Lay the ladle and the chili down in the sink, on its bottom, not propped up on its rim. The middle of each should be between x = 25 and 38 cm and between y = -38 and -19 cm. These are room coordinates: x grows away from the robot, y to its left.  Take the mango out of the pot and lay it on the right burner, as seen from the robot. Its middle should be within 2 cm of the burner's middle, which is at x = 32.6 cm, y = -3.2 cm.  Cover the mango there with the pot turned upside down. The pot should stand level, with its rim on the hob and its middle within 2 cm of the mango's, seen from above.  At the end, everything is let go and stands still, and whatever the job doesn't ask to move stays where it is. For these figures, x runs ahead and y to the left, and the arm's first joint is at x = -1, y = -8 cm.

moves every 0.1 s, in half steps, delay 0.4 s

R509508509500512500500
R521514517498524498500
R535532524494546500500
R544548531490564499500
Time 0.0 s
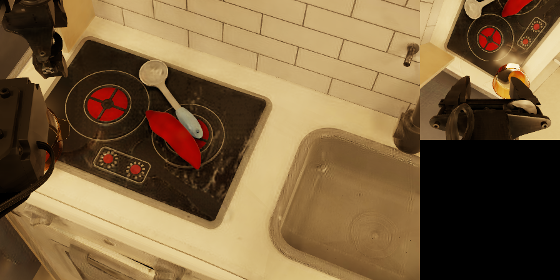C559 R459622351493599513513514402051

R554556533490572497500
R556560534488574499500
R556562532486574499500
R556562530484576499500
R558560532486562499500
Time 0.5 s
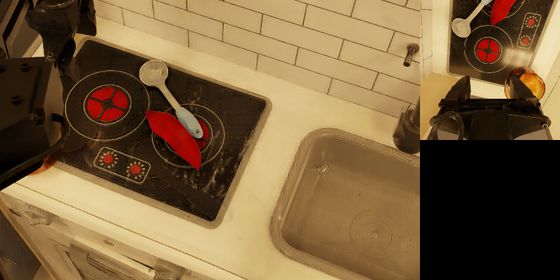C559 R466630356497599510467508406051

R558558532488548499500
R549544523492528500500
R539532514494510498500
R522514505
R512504501
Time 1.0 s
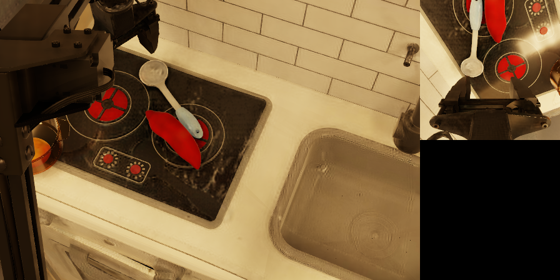C559 R478644365499600502419501442051

R506500500
R506500500
R506500500
R504500500
hold
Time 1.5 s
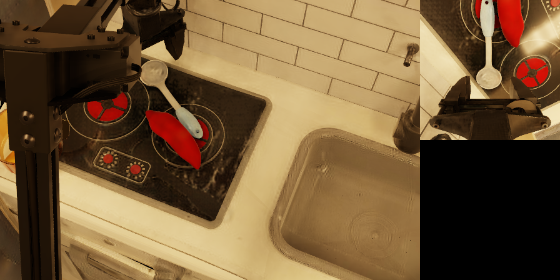C559 R482648367499600501416500446051

hold
hold
R500514500
R500530498
R490540497500500502500
R482542499500498504500
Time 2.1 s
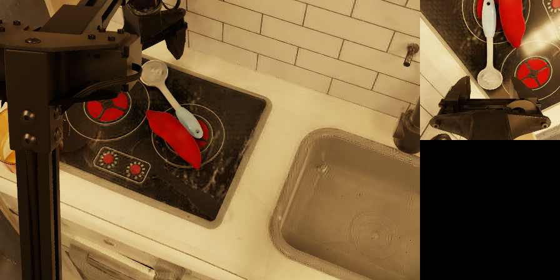C559 R482648367500600500416500445051

R484534499
R488524499
R494512500502500500479
R494504500502500500479
R494502500500500502489
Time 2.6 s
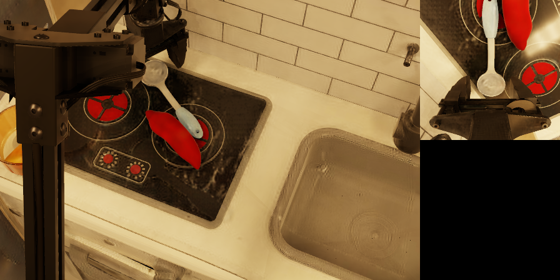C559 R483654367500600500416500445051

R494502500500500502493
R494502498500500502493
R494502500500500502493
R494502498
R496500500
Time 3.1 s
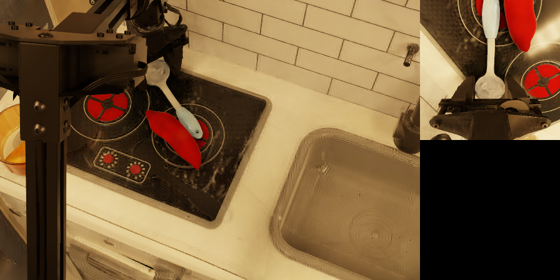C559 R483656368500600501416501445038

R496502500
R496500500
hold
R506484498500500500506
R516470497
R535458488504496496500
R551450479508490495500
R577454459513484491500
R596466440517480487500
R605476426517478487500
R607484420517476487500
R609488419519478487500
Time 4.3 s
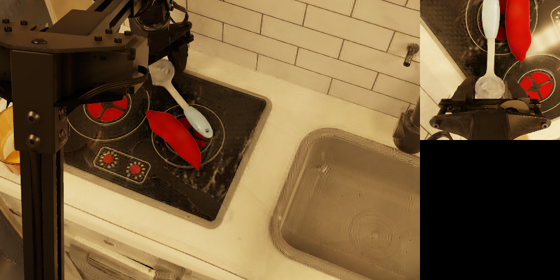C559 R488649363501600504422503437038

R611488417519478485500
R613490417517482487500
R613496417515486489500
R617514429511496491500
R618530437506504494500
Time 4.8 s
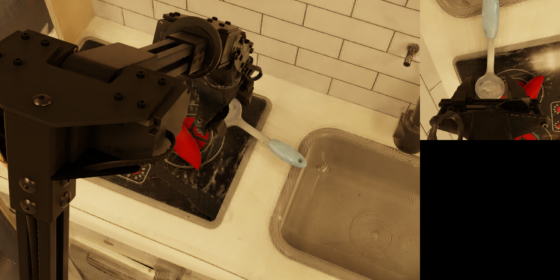C559 R510648344509598520447522418038

R599552462502506496500
R581574481500510500500
R550580505498504502500
R529580520498500500500
R513564519
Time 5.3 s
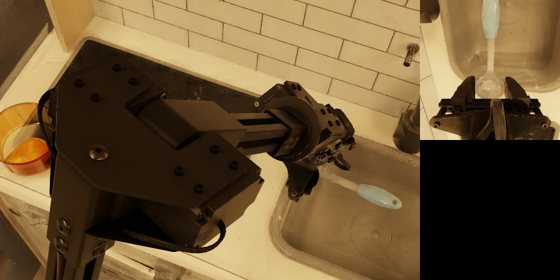C559 R533653330512595529458531415038

R507548510
R508528504
R506516504
R506504504500500498514
R506500504500500498513
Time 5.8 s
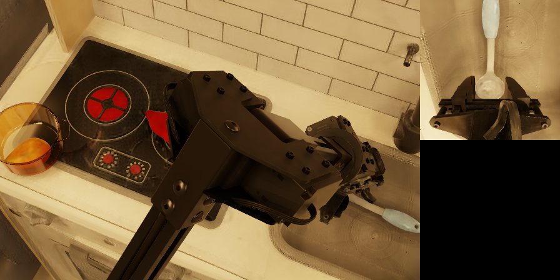C559 R541669332512595528456530415038

R506498504502498498508
R506498504
R506498504
R506498502
R504498502
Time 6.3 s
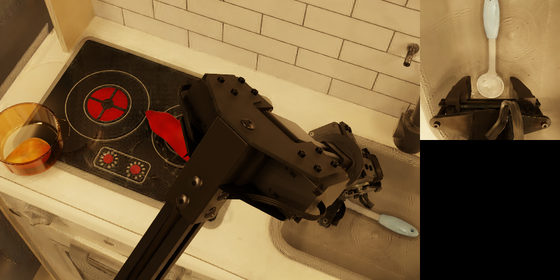C559 R541672332511595528456530415050

hold
hold
hold
hold
hold
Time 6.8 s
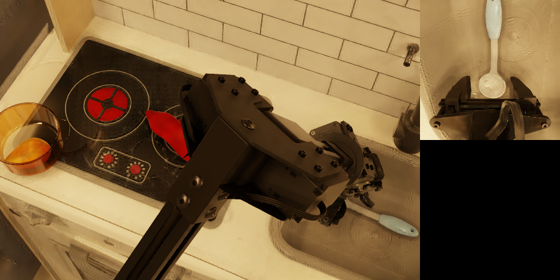C559 R541671333512595529456531415051

R501488490498502502500
R497476480
R488448473
R480424473
R459412481
R440406496500498500500
R419420515498496500500
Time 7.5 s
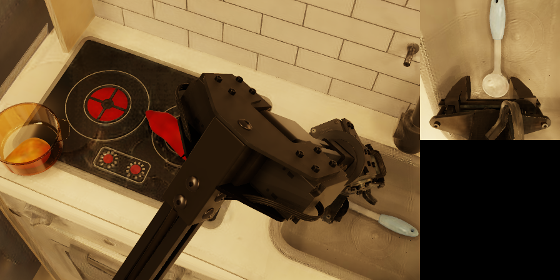C559 R541667332513595529457532416051

R404432532496498500500
R391450545490504505489
R387460553486510507489
R379480551475512512494
R371494544469516516500
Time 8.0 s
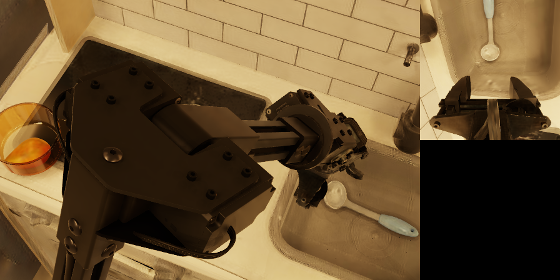C559 R528648331513595527450530419051

R383504543475514514500
R389514537479510513500
R422518525490504505500
R453518519
R476512507
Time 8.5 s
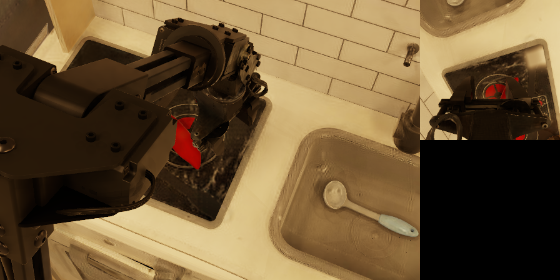C559 R500644341502600506431506428040

R490504501
R498502498
hold
hold
hold
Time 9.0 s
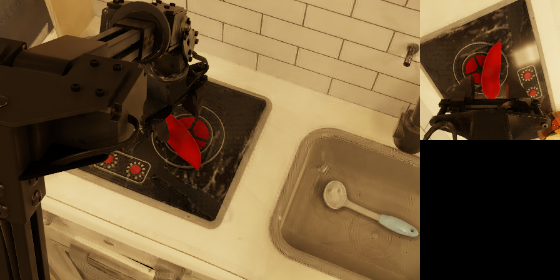C559 R490647344500600500430500428040

R496516494
R497530490496500502500
R497542490
R496546494
R496534494
R496524494498496500500
R498514494498496500477
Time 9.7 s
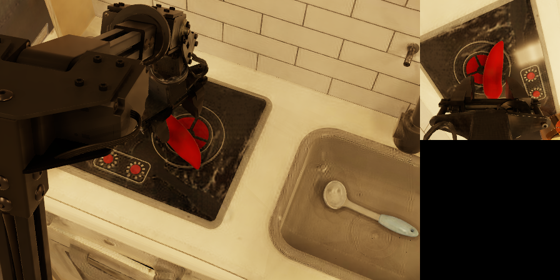C559 R490650345500600501430501429040

R498508492498498500477
R496504494498498502488
R498504494498498502491
R498504494498500500492
R498502494498500500492
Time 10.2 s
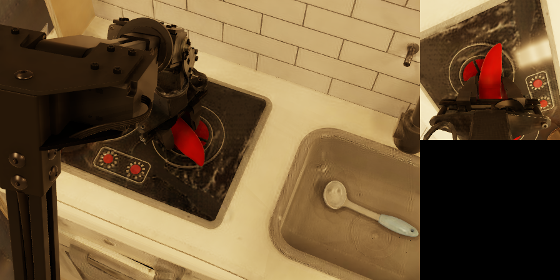C559 R490655345500600502430501429027

R498504494
R498502496
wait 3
R498502496
hold
hold
R506484496500502500506
R512468495500504502500
R531446492504500498500
R547428487506494494500
R580438475512488493500
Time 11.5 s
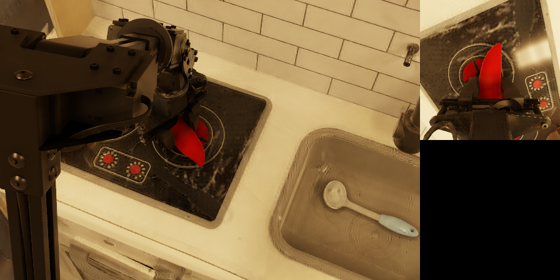C559 R490655345500600501431501428027

R607458463517484491500
R625478448517486491500
R632488442517486491500
R636496436514488493500
R640500437515488491500
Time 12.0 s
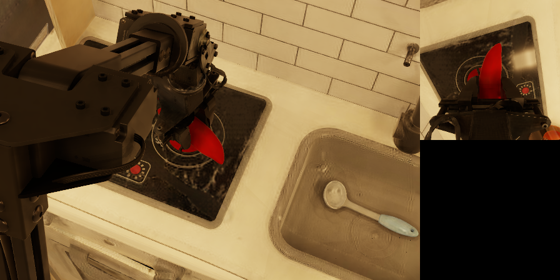C559 R499645338501600503441503419027

R636514436512496493500
R634528436510502495500
R613556449506506496500
R595574460502512498500
R562588476500510500500
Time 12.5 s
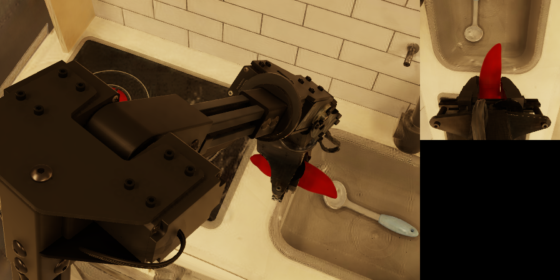C559 R527646323505599513464514408027

R541592490502508500500
R524574497
R518554499
R514530507502502498500
R509514515502498496500
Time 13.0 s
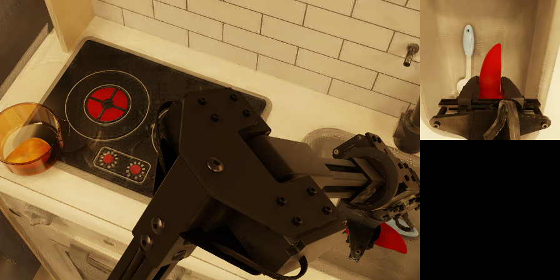C559 R545665317506599516463517409027

R509502511502500496514
R512496507502500496510
R512496507502500496505
R512494507
R512494507
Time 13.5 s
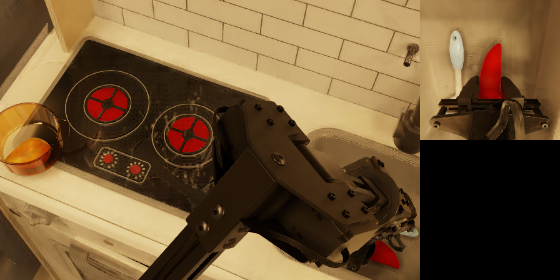C559 R545673317505599515462516409032

R514494505
R508496504
R506496502
R504498500
hold
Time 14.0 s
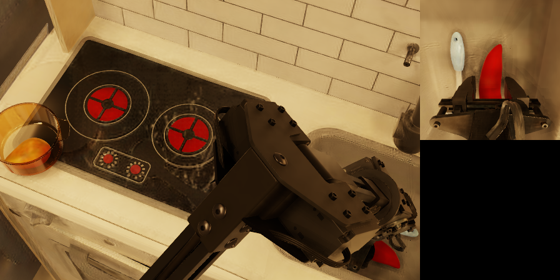C559 R546673317506599515462517409037

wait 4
R497486490500504502500
R495472482498504504500
R485440487
R476410499500500500500
R464396506
R451390513
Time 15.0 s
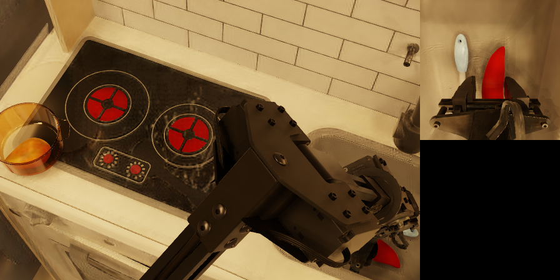C559 R547671318508598517462519409037

R428398524498492498500
R414408533498488496500
R396434534492468494508
R384456533486450493508
R372476532483434491500
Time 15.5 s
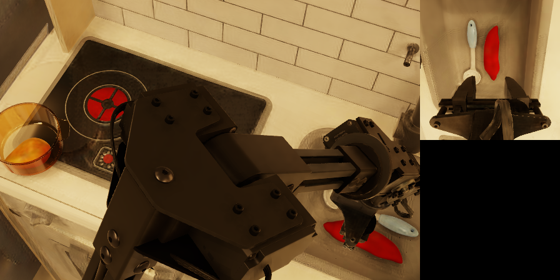C559 R538647318507598517459518411037

R366488534481422489500
R362494532477418491500
R360494531477418491500
R360496535477418491500
R360500535477418491500
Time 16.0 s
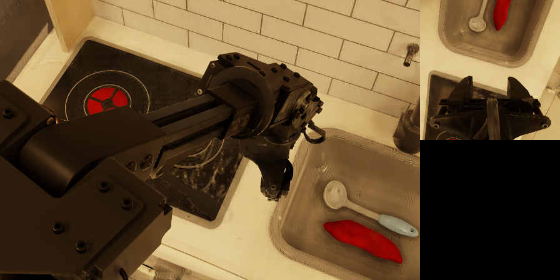C559 R512638326508599508499509400045

R362500534477418489500
R360500529477418489500
R360502525479418489500
R362504524479420489500
R379518519483438491500
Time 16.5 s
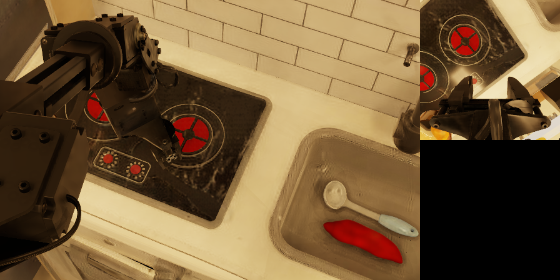C559 R477637333516599494564485425045

R395530516487454491500
R430534506492474494500
R452534503498492500500
R478520499
R494508500
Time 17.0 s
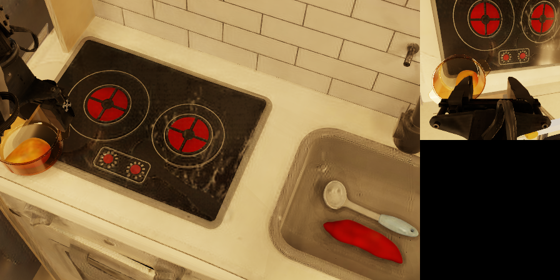C559 R449639340525596491591473468045

hold
hold
R502516494500498496500
R503532490498498494500
R509536491
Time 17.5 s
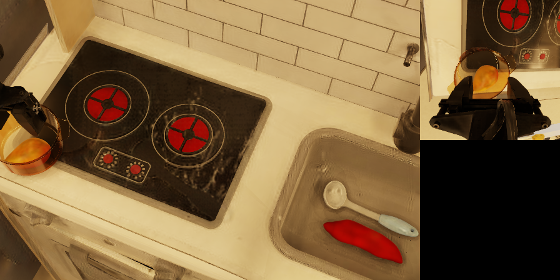C559 R446643340526596490592472472045

R514534497498502496500
R516528495
R518520493
R518514493498498498500
R516510495
R512512495498500500500
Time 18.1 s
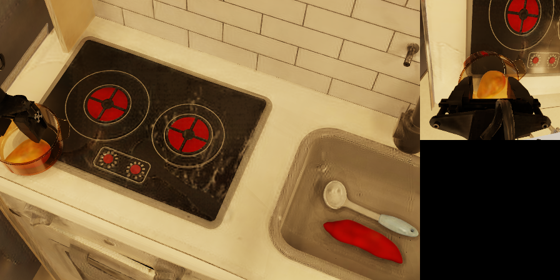C559 R445649340526596492592473471045

R506514494498500504500
R506510494500502506500
R506504500503502508500
R506504498503502512500
R506504496503502514500
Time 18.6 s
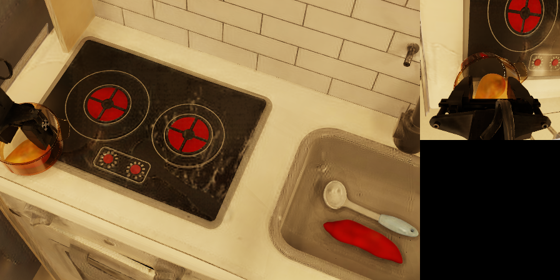C559 R446651340525596493592474472045

R508502497502502506500
R508498498
R504498496498502500486
R506500496498502500486
R506500496498502500492
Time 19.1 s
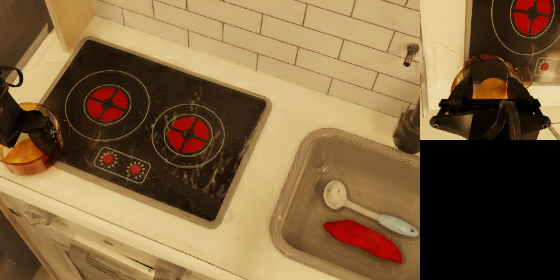C559 R447653340518598495594482472045

R504500498500502500492
R502498498500500500492
hold
hold
hold
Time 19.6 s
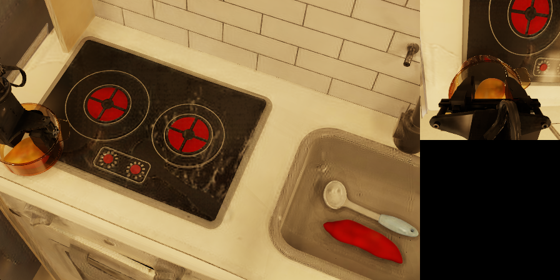C559 R447653339518598495594482472039

hold
R498492504500500500506
R496482508
R497458512
R502440508
R523430515
R547430519504500500500
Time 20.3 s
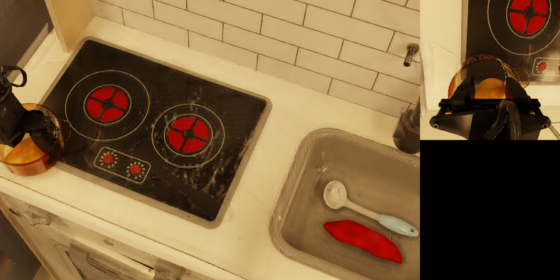C559 R448652339518598495594481472040

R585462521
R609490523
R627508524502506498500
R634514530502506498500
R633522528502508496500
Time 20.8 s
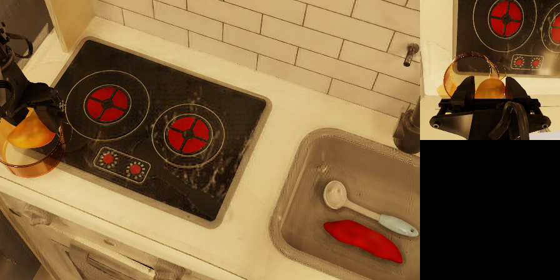C559 R458639342517598494595481475040

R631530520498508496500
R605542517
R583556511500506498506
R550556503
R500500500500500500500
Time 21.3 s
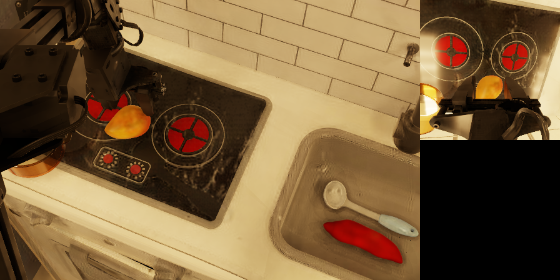C559 R483642347517598494595482474036

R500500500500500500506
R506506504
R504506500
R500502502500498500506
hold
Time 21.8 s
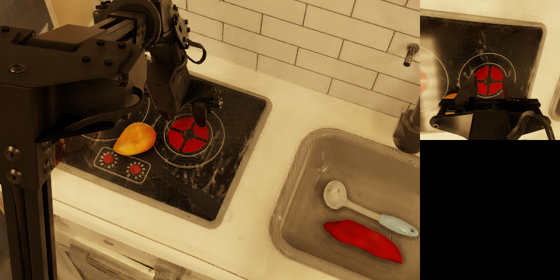C559 R493649348517598495594482470030

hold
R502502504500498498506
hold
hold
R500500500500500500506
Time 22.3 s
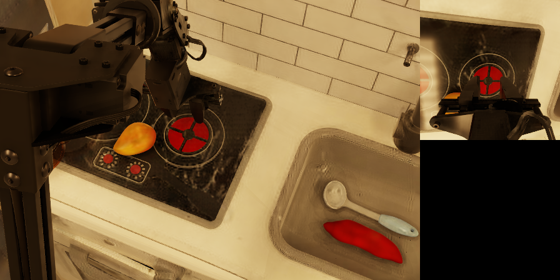C559 R493649348517598495594482471025

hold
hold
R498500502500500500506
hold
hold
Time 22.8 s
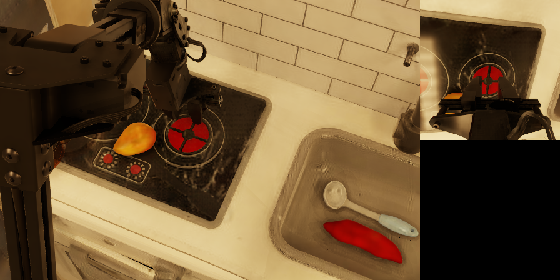C559 R493650348517598494594482471019

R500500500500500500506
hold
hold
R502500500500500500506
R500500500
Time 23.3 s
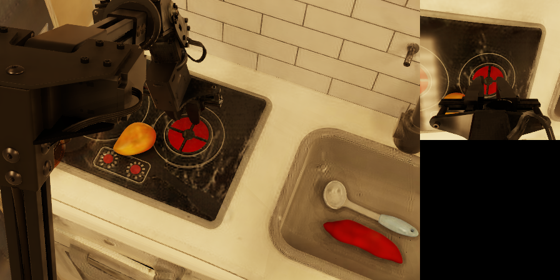C559 R493650348517598494594482471014

hold
R500500500500500500506
hold
hold
R500500500500500500506
